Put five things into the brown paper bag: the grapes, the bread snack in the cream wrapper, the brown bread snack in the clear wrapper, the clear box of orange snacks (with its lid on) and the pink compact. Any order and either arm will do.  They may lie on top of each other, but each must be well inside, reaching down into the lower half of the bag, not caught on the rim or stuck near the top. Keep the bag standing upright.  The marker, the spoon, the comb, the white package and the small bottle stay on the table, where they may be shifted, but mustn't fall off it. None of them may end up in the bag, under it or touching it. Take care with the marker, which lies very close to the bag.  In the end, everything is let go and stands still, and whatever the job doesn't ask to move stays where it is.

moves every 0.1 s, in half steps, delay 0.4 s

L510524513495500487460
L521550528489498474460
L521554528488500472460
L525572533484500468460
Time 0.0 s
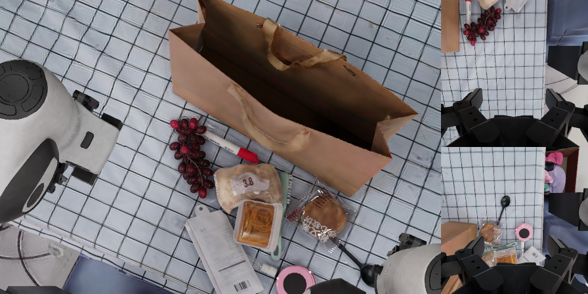C579 R557764247500600499459499409085e508680140 L445766298499600499458498409085e394680192

L533582536480500463465
L530568529485502470475
L530574535484502468484
L534578538482502464494
L531564532485500470500
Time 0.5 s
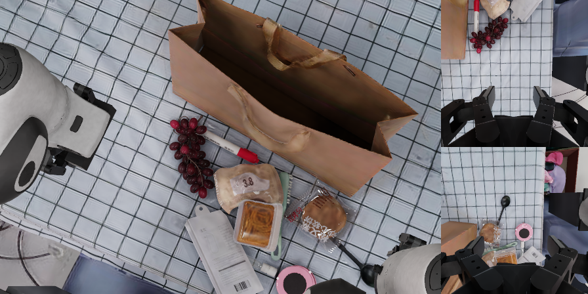C579 R557764247500600499459499409085e508680140 L447773303516599493459500409043e395677200

L530570539485500470500
L534574549483500466500
L530560544488502472500
L527570549486502471500
L532576554484502468500
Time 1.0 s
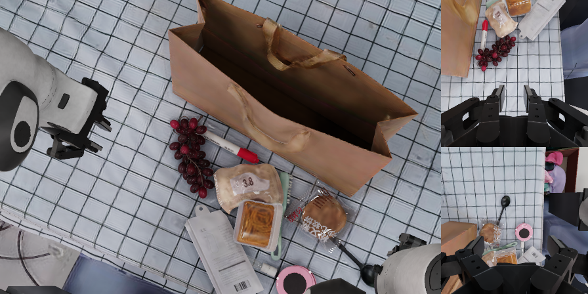C579 R557764247500600499459499409085e508680140 L451784307534593485460500409027e397673214

L528564545486502473500
L527574547486502471500
L530578550484502468500
L527564543486502471500
L526574545485504470500
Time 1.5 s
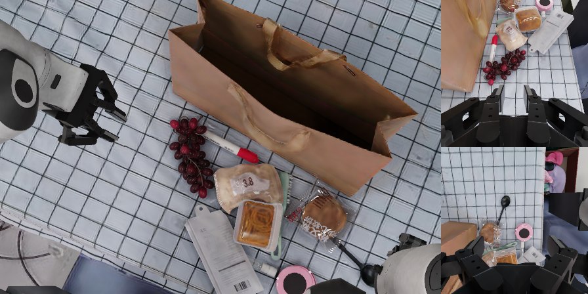C579 R557764247500600499459499409085e508680140 L456794313553582478461501408027e405672232

L527578549483502466500
L521566543487502469500
L524576542486502467500
L531578537484502463500
L530564531487502469500
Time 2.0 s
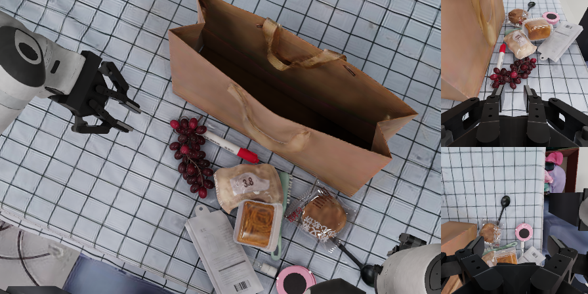C579 R557764247500600499459499409085e508680140 L461805319568568472461500408027e417677252

L531564522491502480500
L532556515496502486500
L534546509498502490500
L533536506499502492500
L526530504499500494500
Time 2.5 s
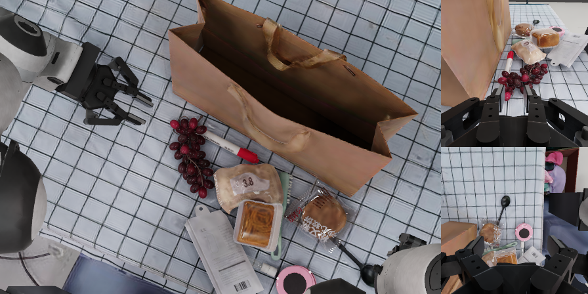C579 R557764247500600499459499409085e508680140 L465817325579551466462499408027e426689272

L519526505
L515524505
L515524505
L515524505
L515526505
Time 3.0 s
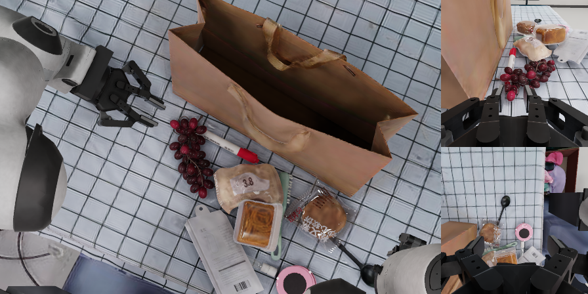C579 R557764247500600499459499409085e508680140 L470824325580548465461499408027e429695278

L513522505
L509518505
L505516507
L505512507
L505512507
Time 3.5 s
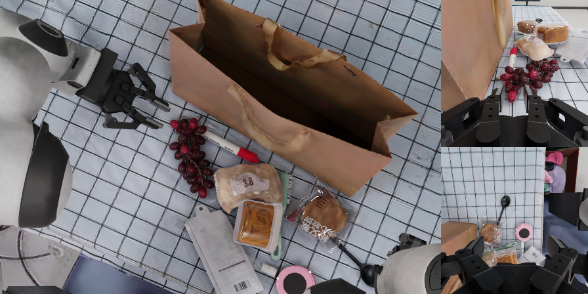C579 R557764247500600499459499409085e508680140 L472826324581547465461499408027e430696279

L505512507
L502512506
L502510504
L500506504
L501502502
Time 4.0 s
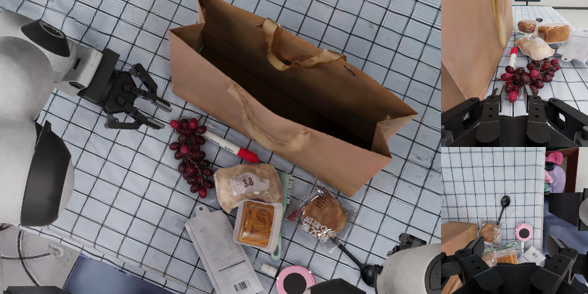C579 R557764247500600499459499409085e508680140 L473826325581547465461499408027e431697280

hold
hold
hold
hold
hold
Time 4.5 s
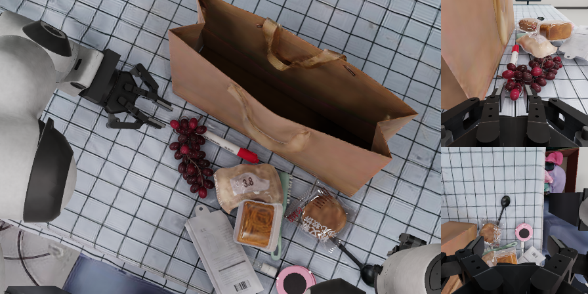C579 R557764247500600499459499409085e508680140 L473828325581547466461500408027e431699281

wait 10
L507508495
L512516493
L516522491
L513526490
L511528489
L509530490
L509530490
L509530492
L508528492
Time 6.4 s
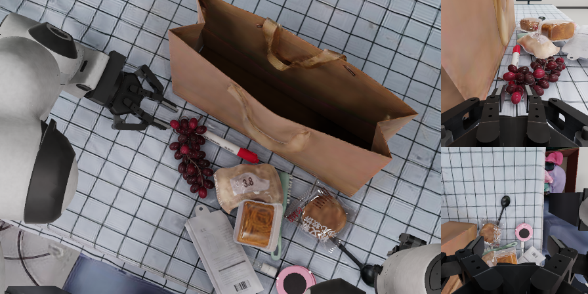C579 R557764247500600499459499409085e508680140 L476829325581547466461500408027e432699281

L504522494
L501518497
L499516498
L500514500
L500514500
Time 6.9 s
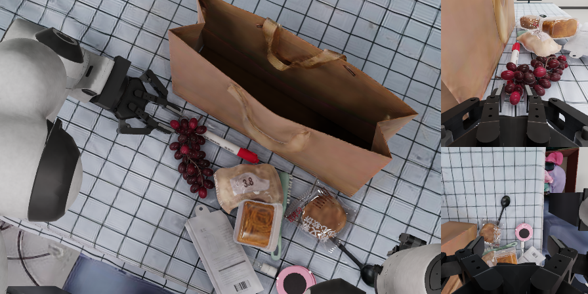C579 R557764247500600499459499409085e508680140 L477832323582547466462500408027e432700282

L500512500
L500510500
L501506502
L502502504
L502500504
hold
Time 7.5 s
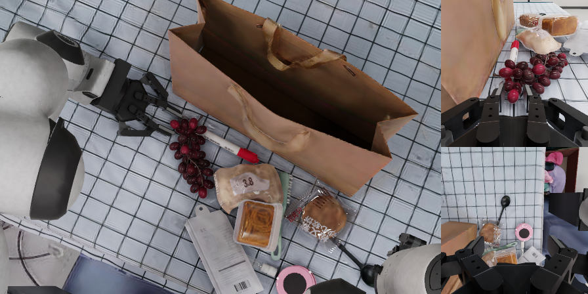C579 R557764247500600499459499409085e508680140 L477834323581547466462500408027e433701283

hold
hold
hold
hold
hold
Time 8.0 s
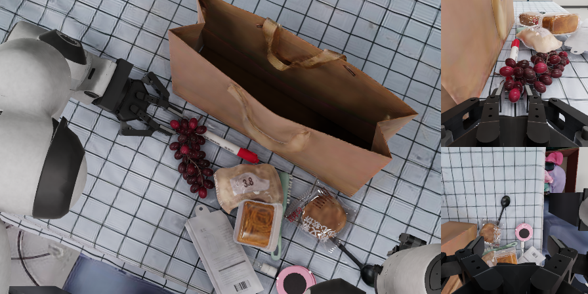C579 R557764247500600499459499409085e508680140 L477834323581547466461500408027e433702283

hold
hold
L501498497499500498473
L501498497499500498473
L501498497499500498476
L501498497499500498486
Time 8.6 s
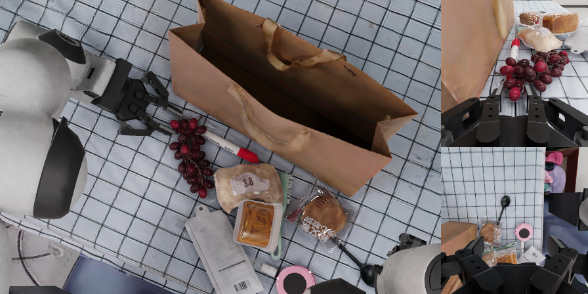C579 R557764247500600499459499409085e508680140 L477835323581547466461500408027e433702283

L501498497499500498490
L502498499499500498490
L500498500500500500490
hold
hold
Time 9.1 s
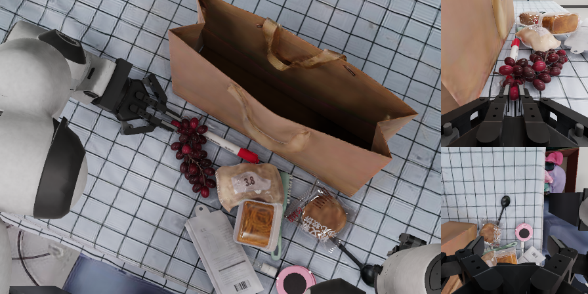C579 R557764247500600499459499409085e508680140 L477835323581547466461500408010e433702283

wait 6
R497512508502502506500 L492470497
R495524515507506512500 L486440493
R493538525510508518500 L481414486
R492548527512508523500 L478396474
R490554528512508523500 L482394464509512507490
R487556530513506525500 L488396457522522510490
R487556530512506523500 L496402454530528515490
R485554530512506523500 L500410454536530519490
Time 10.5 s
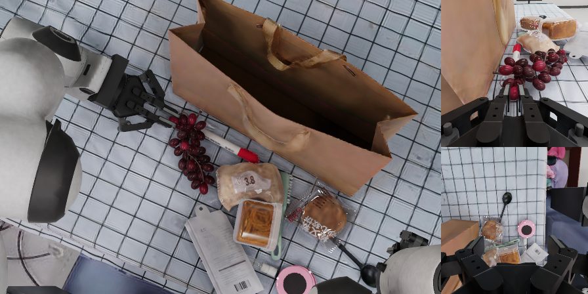C579 R557766249495600502457500410085e509679141 L476829324582547467461502408010e432698280

R487554530512506523500 L500414454541532520490
R487554530512506523500 L497416453543532519490
R488554529512508523500 L495418457543532519490
R488552527512508523500 L493418457544530516490
R488552527512508523500 L496418460544530516490
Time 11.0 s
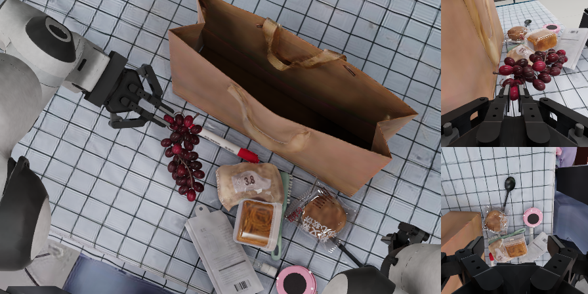C579 R556775255481598510452500413085e515676147 L476810320573557463446514417010e425684264

R488552529512506523500 L499418461544530516490
R489552526511506521500 L503414462539532516490
R489550526510506519500 L507410465536532513490
R492542521509506516500 L505424472529526512490
R493540520508506514500 L507424475526524511490
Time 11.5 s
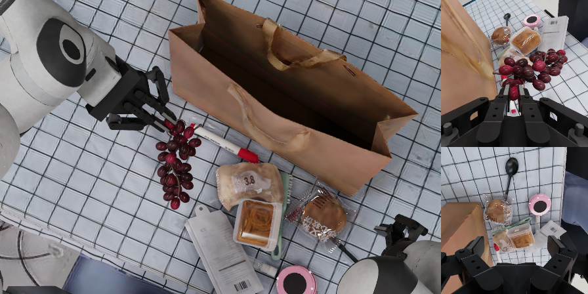C579 R554781259470594518447499415085e520674152 L477796315561571465430528434010e418676247

R493540520511506515500 L508424477524526511490
R493536518510504513500 L508432479522526510490
R494540518508504514500 L513422479522528510490
R493540520508506514500 L514414481522530510490
R495538519507506512500 L513420486520526511490
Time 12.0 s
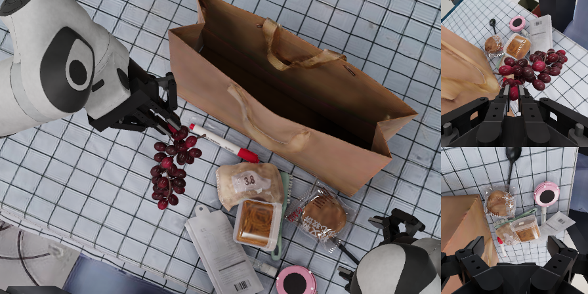C579 R553788263460588525444498417085e525673159 L480781310551580468417535456010e409672233

R496538521507506512500 L514416487522528510490
R497540523508504514500 L516412487523530512490
R499536522507504512500 L513422490520526511490
R502538525507504512500 L515416489522528510490
R501538528508506514500 L516414491524530510490
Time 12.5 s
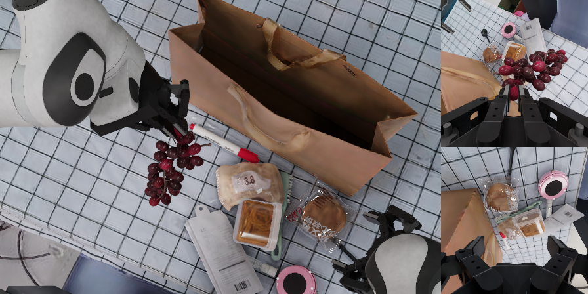C579 R551793267452582531441496420085e529672166 L484766306542586469409537479010e404672225

R500534526507504512500 L514422492522528510490
R499536524508504514500 L517418493524532510490
R498536525509504516500 L518414492526534511490
R497532523507502517500 L516424496524532510490
R496536526508504518500 L522422501525534509490
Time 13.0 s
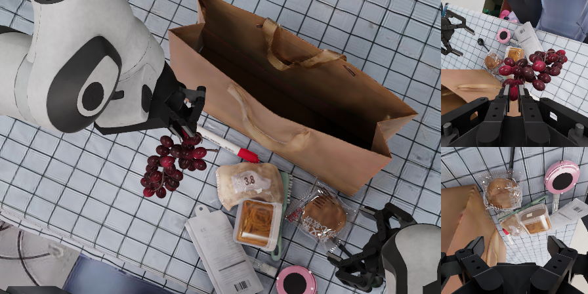C579 R550799270448576538438496422085e532672174 L488751303533590473406535500010e401672221

R495538530510504519500 L529422507528540510490
R495542530510504519500 L545428524529540512490
R497544528510504519500 L560434538527538512490
R499540524509504516500 L560450544522532510490
R500538522508504514500 L566472559517526510490
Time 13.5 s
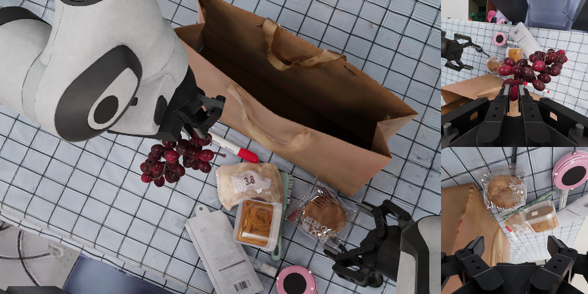C579 R549804273442569544435494424085e534673184 L492737300526594479408530524010e402672221

R502534521508504514500 L569488571517524508490
R502532519508504514500 L575496579515522509490
R504524516507504512500 L561498567513516510490
R505532513506502508500 L564500568514516507490
R505538511505502507500 L567500571514516507490
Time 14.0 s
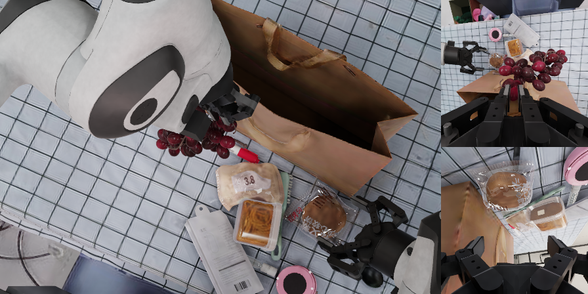C579 R548810277438561549433491426085e536676196 L503728305520597486413524544010e408672226

R505542511504500505500 L571498574516518506490
R502538510 L563498567514514507490
R502536510 L555500563511512506490
R500532511 L547500560510510504490
R498530512 L539498555509508505490
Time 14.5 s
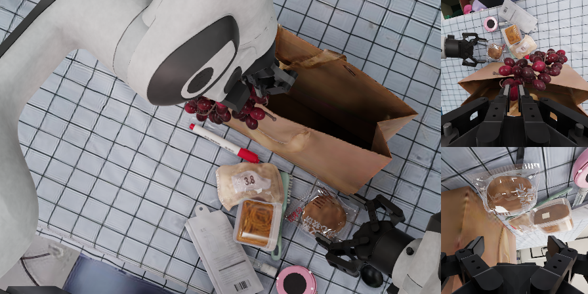C579 R548815278436558551432490427085e537679203 L514729315516598490417519553010e419673235

R498526512 L531498552509506505490
R499522509 L526496545509506505490
R499518509 L519494540506504504490
R499516509 L516494537506504504490
R499516509 L514494533506504504490
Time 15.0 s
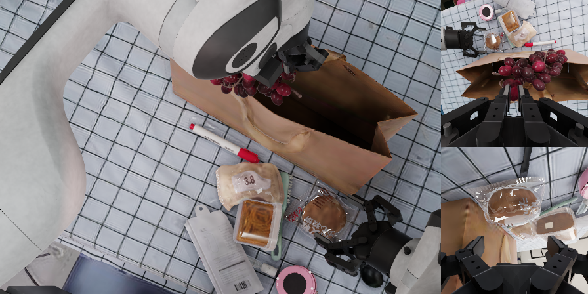C579 R548820278436558551433490427085e538682209 L522731322515599492420517557010e428676242

R499514509 L512494534506504504490
R498514510 L510494535506504504490
R497512508 L507494532506504504490
R497510508 L503494527506502504490
R499508507 L499494524505502502490
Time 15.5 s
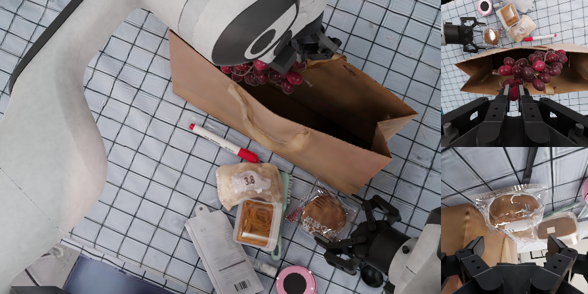C579 R548822279436558550433490427085e539683211 L526732326514599492420516558010e432678246

R499506507504502505500 L498492520505502502490
R499506507504502505500 L497492519505502502490
R500506504 L497490519505502502490
R501506502 L498492516
L500496511
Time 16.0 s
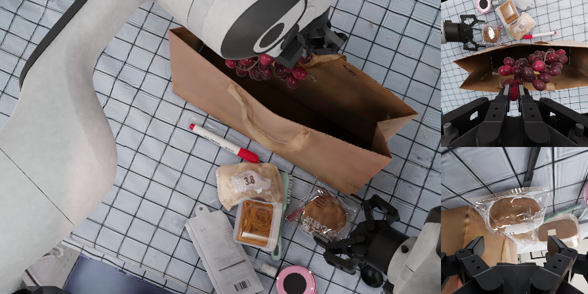C579 R548823279436557551433490427085e539684212 L527732327514599493421516559010e434679247

L502500504
hold
hold
hold
hold
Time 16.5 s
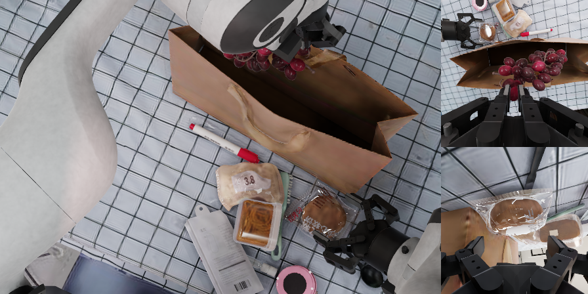C579 R548824280435556552433490427085e540685214 L527731330513599495421514560010e434679248

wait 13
L499522498
L499546498
L499570498
L500584500
L500596500
L500602500
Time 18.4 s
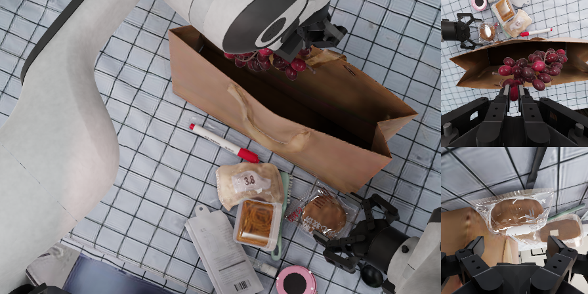C579 R548824280435556552433490427085e540685214 L527732330513599495421513560010e434679248

L499584498
L499584498
L500588500
L501574502
L501584502
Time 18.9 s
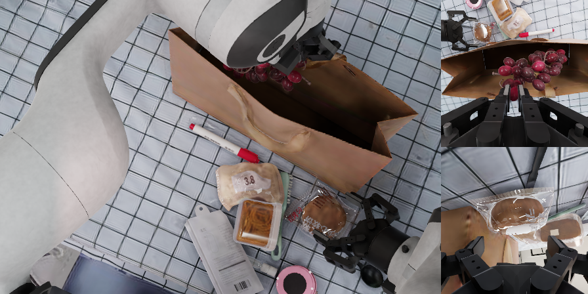C579 R548824280435556552433490427085e540685214 L527748329511599494421513559010e434679248

L502590504
L504578505
L504586505
L504592505
L504580505
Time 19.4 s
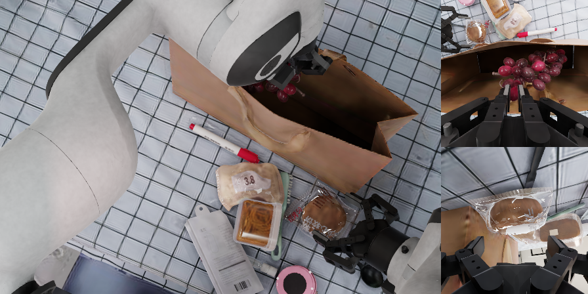C579 R548824280435556552433490427085e540685214 L526760329511599494421512560010e435680249

R500510500 L506586504
R501522502 L506590504
R501524502 L508578503
R501534502 L507582501
R501540502 L508580503499500494490
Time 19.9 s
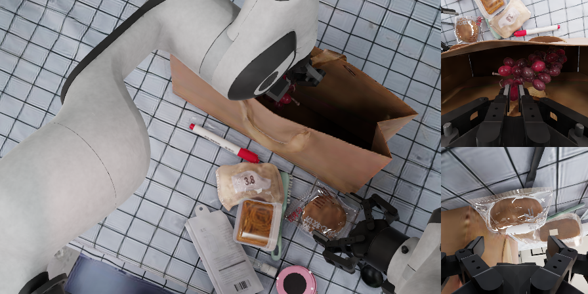C579 R548824280435556552433490427085e540685214 L526776329510599495421511560010e437681251

R502544504 L508578503499498494490
R502540506 L506558504499498494490
R501536508 L506550504499498494490
R502534510 L506544504499500494490
R503532512 L508540503499500494490
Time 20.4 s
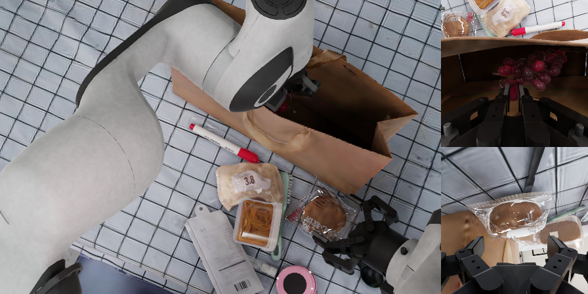C579 R548826279436556552432489428085e540686215 L526790329510599495421511561010e440683253

R504530514 L508540503499498494490
R504530514 L508536503499498494490
R503528512 L508534503499498494490
R503528512 L506532504499498494490
R502528510 L506532504499498494490
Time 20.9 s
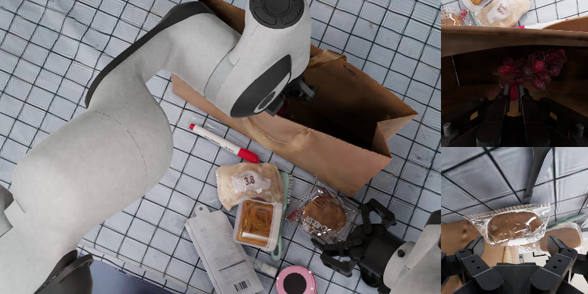C579 R548829278436556552431489428085e541687217 L526796329510599495421511561010e442685255

R502528510 L506530504499498494490
R502526510 L505524502501498493490
R500524511 L505518502501498493490
R500522511 L505514502499498494490
R500522511 L505512502499498494490
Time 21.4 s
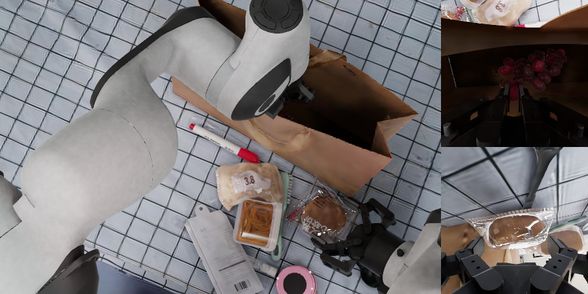C579 R548830278436557552431489428085e541688218 L526801329510599495421511560010e443686256

R502520510 L505512502499498494490
R502518506 L503512503
R502512504 L501508502
R503508503 L501504502
R505506502 L502500499
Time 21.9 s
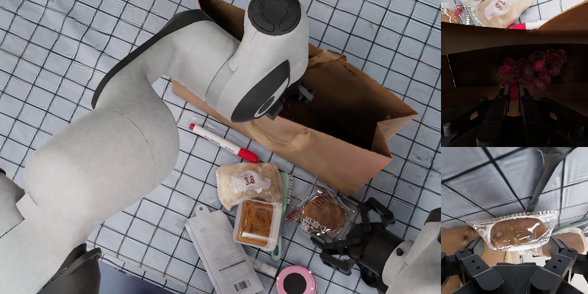C579 R548832279435556552432489427085e542689220 L526802329512599495421512560010e444687257

R505504502
R504504500
R504504500
R504502498
hold
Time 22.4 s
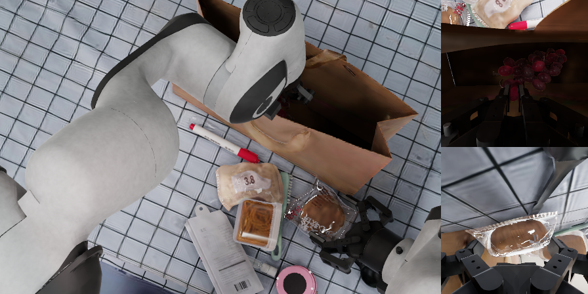C579 R547833280434555552433489427085e542691221 L526803330513599495421513560010e444687257

hold
hold
R502500499499500498460 L500498500500500500528
R502500499499500498460 L500498500500500500528
R500500500499500498460 L500498500500500500526
R499500498499500498460 L500498500500500500517
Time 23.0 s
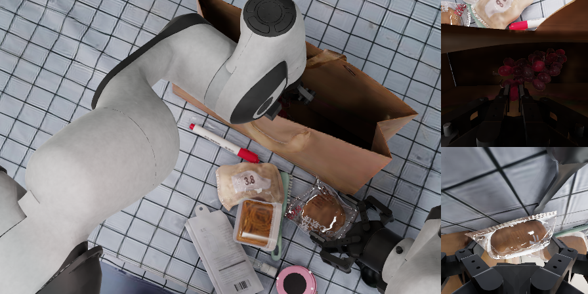C579 R548833280435555552433489427085e542691222 L527803329513599495421513560010e444687257

R499500498499500498460 L500498500500500500508
R499500498499500498460
hold
hold
hold
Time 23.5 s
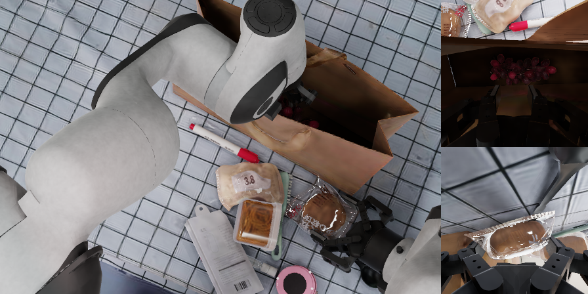C579 R548833280435555552433490427080e542691222 L527803329513599495421513560038e444687257

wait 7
R500484485 L498472501
R500468470 L498442501
R497442458 L498414501
R495418448 L497398499
R485398450501494497490 L493394499
R475384456504492494490 L491396499
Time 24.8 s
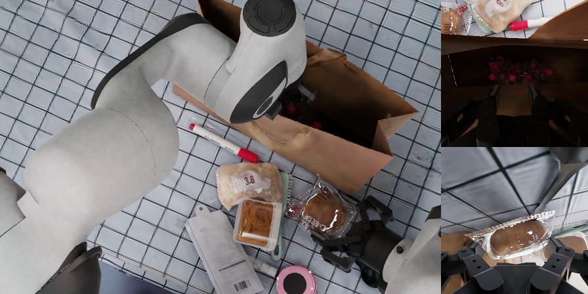C579 R548833280435555552433490427080e542690221 L527802330513599495421514560038e443687257

R465382469508484483490 L491402499
R457386475509478475490 L490404502501498506500
R450390480511474469490 L490406502501496506500
R445394482512472467490 L487406505501496508500
R445398482511470465490 L483408507501496508500
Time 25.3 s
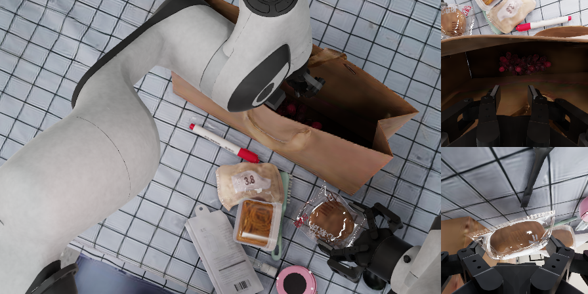C579 R550823275438560550435496424080e540683209 L528781329516599495422516561038e438682252

R444402480511470465490 L479408507501496508500
R446404480513470464490 L463416509502496510500
R448406479513470464490 L448424511503496512500
R449410478513470464490 L431436512504494514500
R451412477512470462490 L420444512504494516500
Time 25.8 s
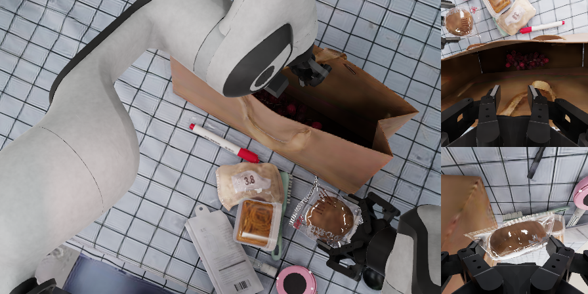C579 R546808276446572544451516414080e533674189 L527763329516598494423516562038e433679248

R449412478509466466490 L407464511505494517500
R448408481505464470490 L398480511505496517500
R449406483499460472490 L391494509505496517500
R454404483496460476490 L385502506505498517500
R454402485492458477490 L382506503504500516500
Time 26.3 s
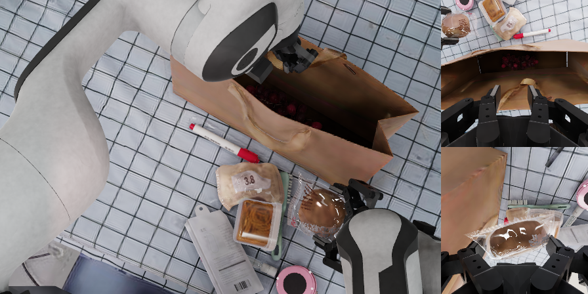C579 R541794278457581540477533408080e528672170 L518750330512599496422512561038e428677245

R458402488491456478490 L379506502504500516500
R470430485491470484490 L410506499504500514500
R472432486491470484490 L410506499503496512500
R473432483488466481490 L409508500502494510500
R481446480489474485490 L424508500502494510500
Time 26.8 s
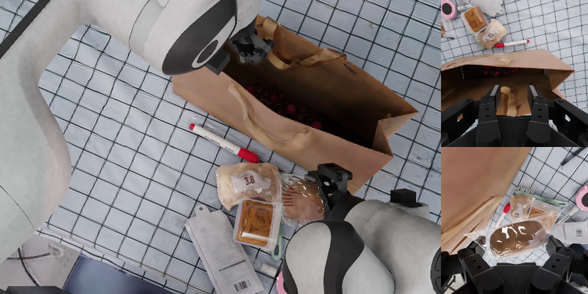C579 R532777280464588530509536407080e523673159 L500749333506600498420506560038e422674240

R479436485488472483490 L414510502503492507500
R476428484487468479490 L406510503503488507500
R481444482488474483490 L424508500503490507500
R479436487490472481490 L416510503502488506500
R478434490488466477490 L411510505504484505500
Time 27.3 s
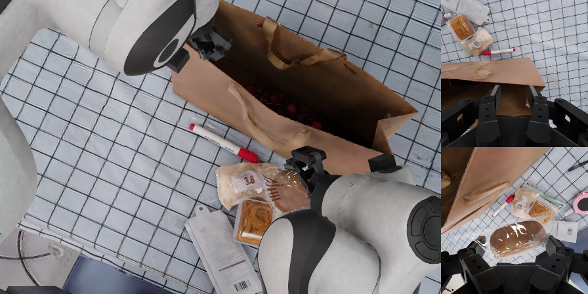C579 R527765283468592523531533411080e521673157 L487749334503600499418503557038e417673236

R480430498486460473490 L399514508504480505500
R482430508486456471490 L391514509504478505500
R488436529486456471490 L389516510504476505500
R496444543486456471490 L391516509504474505500
R507462562485464474490 L404516508504476505500
